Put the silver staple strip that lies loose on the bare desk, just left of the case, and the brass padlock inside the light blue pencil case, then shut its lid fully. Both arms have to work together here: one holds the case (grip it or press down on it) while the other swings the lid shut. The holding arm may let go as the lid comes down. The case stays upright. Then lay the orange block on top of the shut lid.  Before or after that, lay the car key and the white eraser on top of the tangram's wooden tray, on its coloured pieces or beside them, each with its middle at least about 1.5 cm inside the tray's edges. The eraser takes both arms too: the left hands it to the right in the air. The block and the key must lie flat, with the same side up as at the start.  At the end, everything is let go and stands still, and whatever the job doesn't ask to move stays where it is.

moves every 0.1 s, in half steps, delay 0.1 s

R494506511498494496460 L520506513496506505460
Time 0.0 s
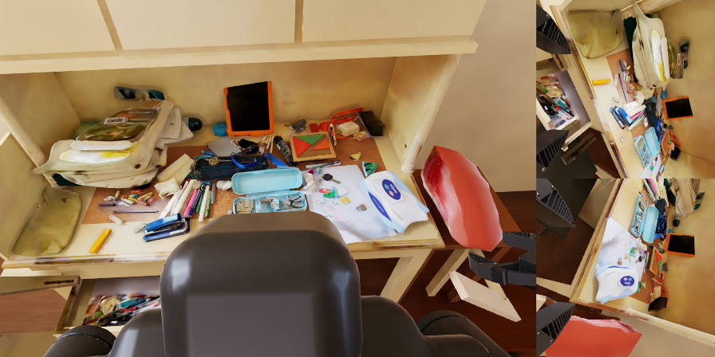C548 R604649336463559572590502544095e601650229 L361649325536558573590498457095e394655233

R487512520496490492460 L538514526495512509460
R480518528493486489460 L557520538492518514460
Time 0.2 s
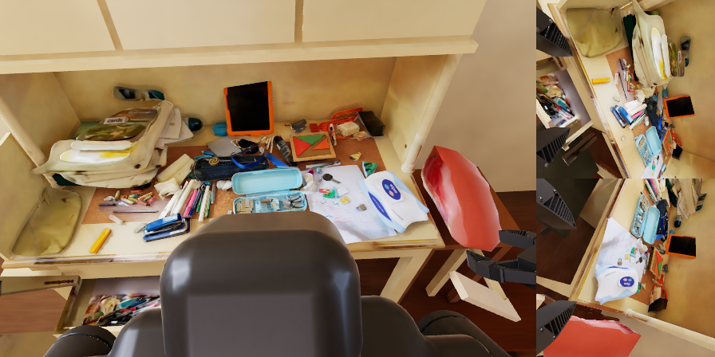C548 R603649339462560570588500547077e603649230 L365650327537560571588500453073e394654234

R479520529492482488460 L563522543490520515471e478466483
R471526543491476483472 L583526553489524520486e464456487
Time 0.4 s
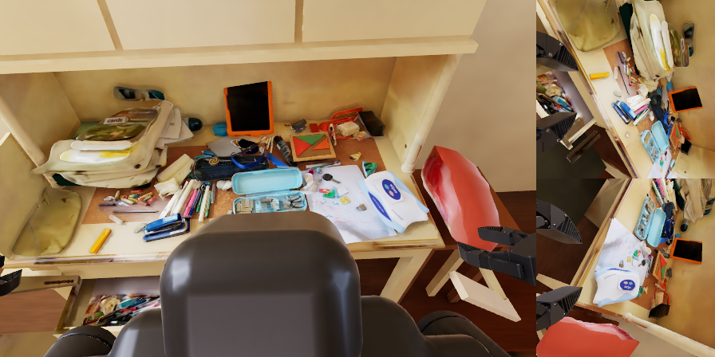C548 R601651341461563567586498551055e606647232 L369652331538563568586503449054e393653233

R465534554487470477482 L598538557484528523494
R456540562484466475492 L610540565484534523500
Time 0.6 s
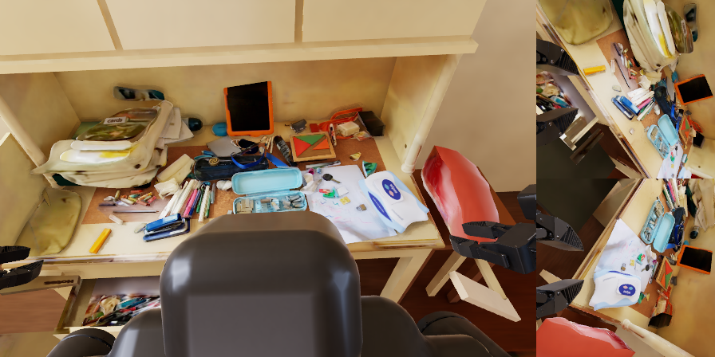C548 R599653346460568562580494559038e612643236 L377654337539569562581507442046e389648233

R456542565486464473500 L610538567484534526500
R453542565486462473500 L609536569484534526500
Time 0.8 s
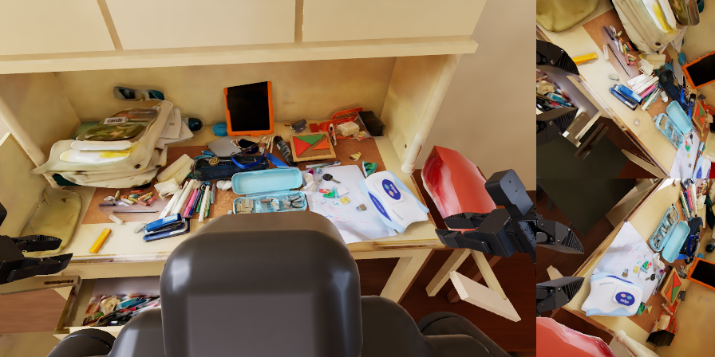C548 R594657353460575553572489569033e620636244 L388659344539575553573510432045e383644238

R455544566484464472500 L609534569486534524500
R456544568484464472500 L607536568486534524500
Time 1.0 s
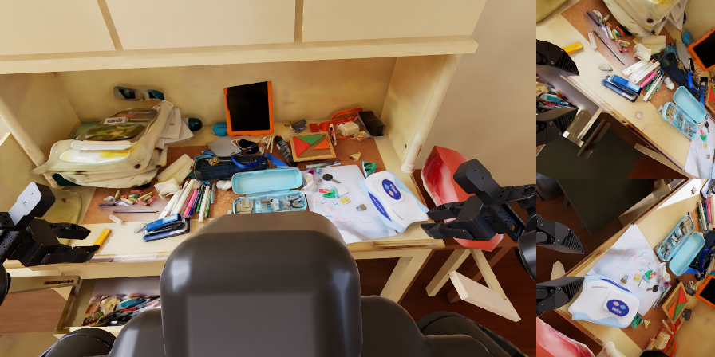C548 R588662361462583541557486581033e627625258 L402663353537583542561513422045e375636249

R459542567484464472500 L603532564487532523500
R480526538489480481500 L557520538492518517500
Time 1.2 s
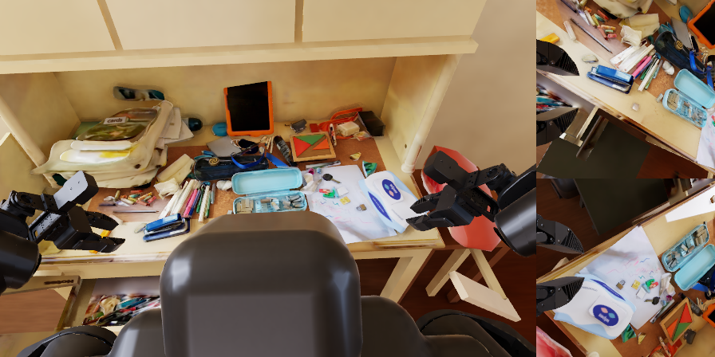C548 R583666369465588532544485589033e630614270 L414667359535587534549513414045e371627260

R484526539489480481500 L537510527495512509500
R483520528493484489500 L540512530495512509500
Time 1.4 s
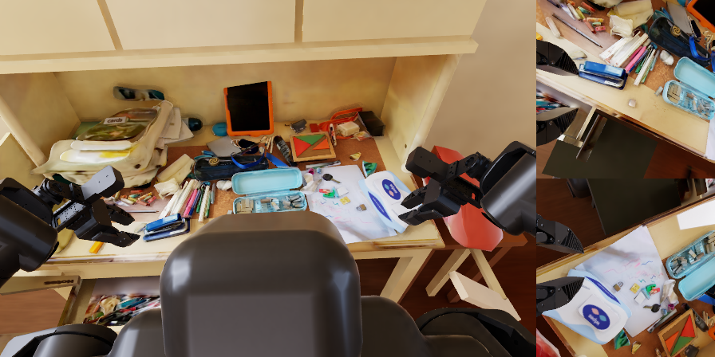C548 R581667371467590528539486591033e631606277 L417668361533589531546514412045e369622267

R508508512496496492500 L521506525497508510500e508500555
R487524526492486488500 L550514543493516518500e534542599
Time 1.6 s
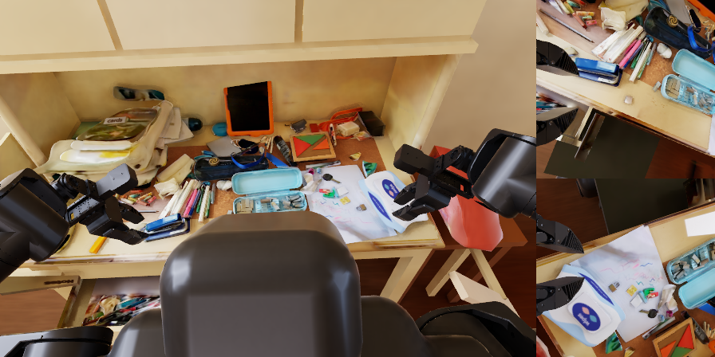C548 R580669374470592525535486593033e629593285 L420669364530591528542514410045e370621274

R467534558489470476500 L591526562488528521500
R465540569485464468500 L623532577484536526500e581532674
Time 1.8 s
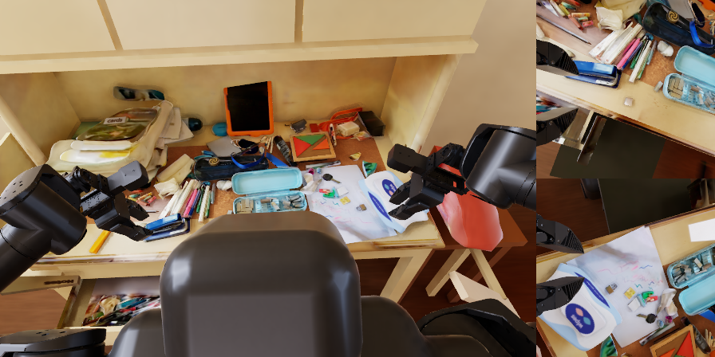C548 R577671379475595519523487596033e623585295 L426672369527594523535512407045e374625285

R462546567484464469500 L626532585486538530500e598508675
R461544568485464470500 L620530583486538530500e606486656
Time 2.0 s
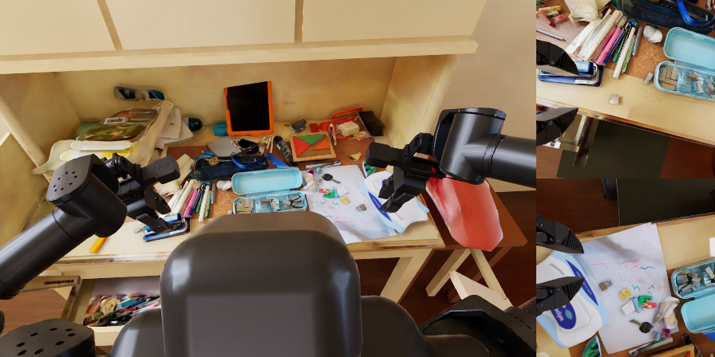C548 R573675385482598512512490599033e615578306 L436675375522596516525510404045e381627297

R466548562487470474500 L604530578488534528500
R467552558489474478500 L595532576489530527500
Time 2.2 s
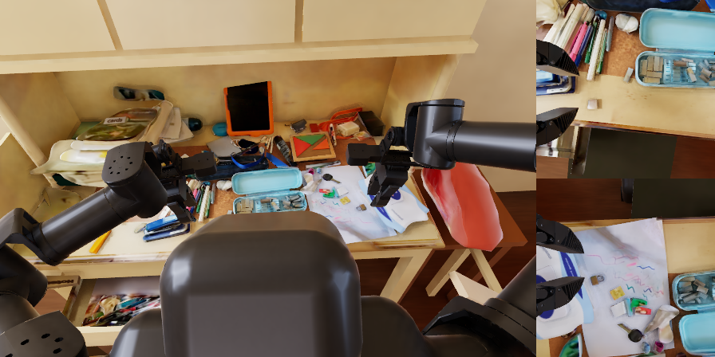C548 R569679391491599505498494600033e605577318 L448678383514599508510507401045e392626313

R480554538493482487500 L578546562490524523500
R488552521496490492500 L563556550491518518500
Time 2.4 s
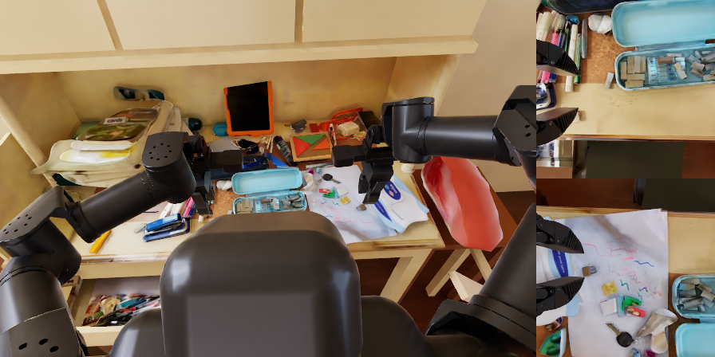C548 R566684397497600502489498599033e597580326 L458682390506600503499504400045e404625323

R499540507 L530554527494510511500e556494529
R498526503 L507542511e518496509
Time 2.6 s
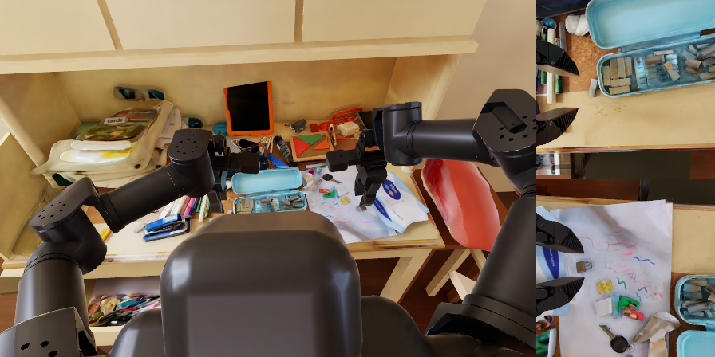C548 R566689398500600500487500599033e593583329 L464688394501600500493500400045e412625328

R500512503 L492520507
R499504502 L499508502
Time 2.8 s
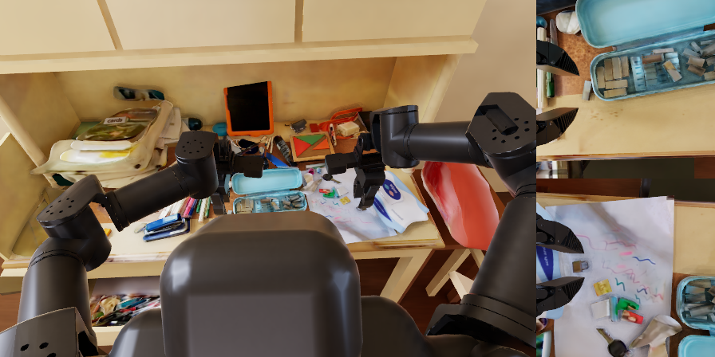C548 R566691398500600500487500599033e593584330 L464692395500600500493500400045e414624329

hold
hold
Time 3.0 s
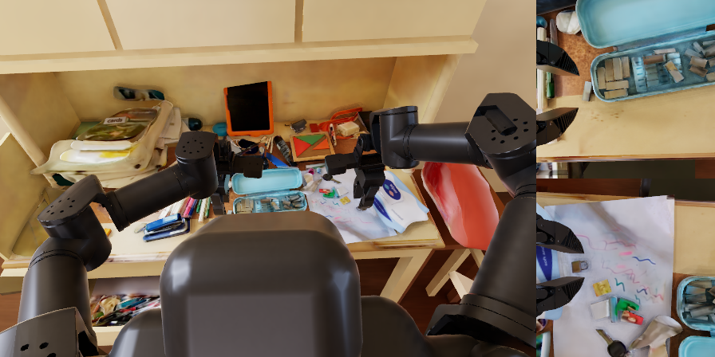C548 R566691398500600500487500599033e593585330 L464692395500600500492500400045e414625329

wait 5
R504502501500490500500 L500510500
R507506501500480500500 L500520500
R515524497498478499500 L500532500500504500500
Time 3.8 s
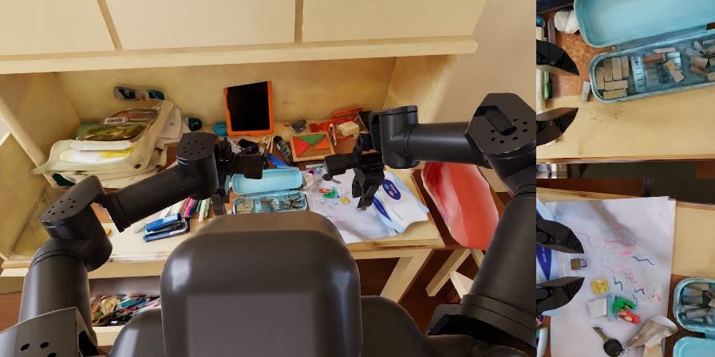C548 R565691399500600501478499598033e593585330 L464694395500600500492500400045e414625328

R518540497498478499500 L500538500500506500500
R514542496497488500500 L498534499
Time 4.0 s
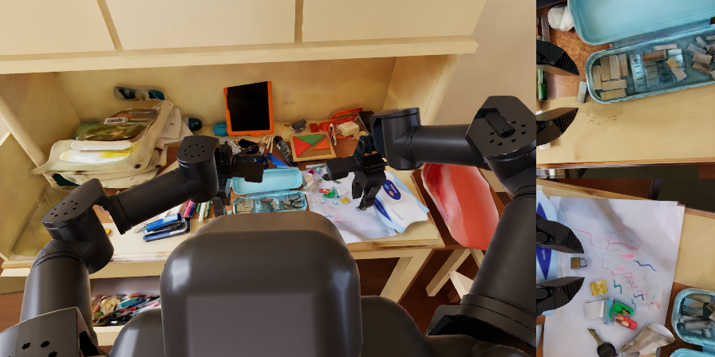C548 R566694399500600501472499596033e593587330 L464697395500600501490501400045e415627328

R510538497 L498524499
R504526498 L500516500
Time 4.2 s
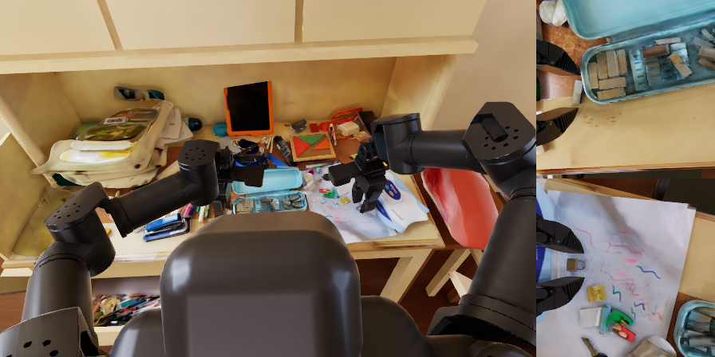C548 R567698399500600500469500595033e593589331 L464700395500600500490500401045e415628328

R498516499 L500512500
R498508499 L501508498
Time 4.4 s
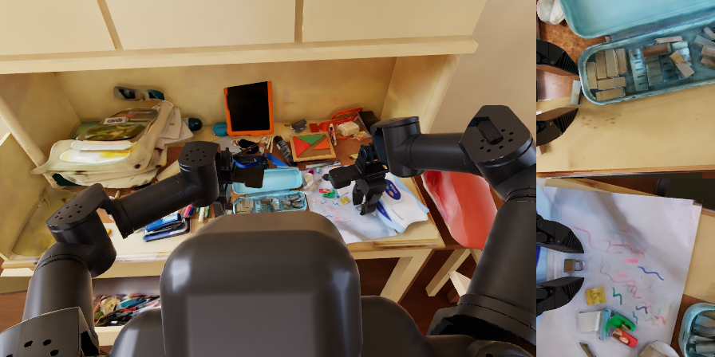C548 R568700399500600500469500595033e593591331 L464701396500600501490500401045e415628328

R501508496 L500508497
R501506496 L500508497
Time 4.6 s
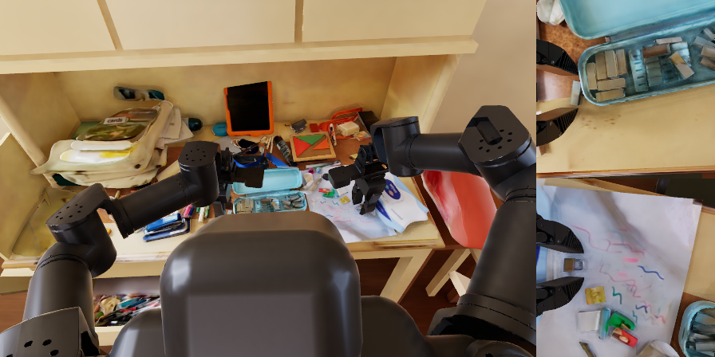C548 R567700399500600500469500595033e593591331 L464701396500600501490501401045e415628328

R501506496 L500508497
R501506496 L500508497
R501506496 L500508497
R501506496 L500508497
R501506496 L500508497
R500500497500500500467 L502500497500502500460
R498494499500500500467 L507492495500502500460
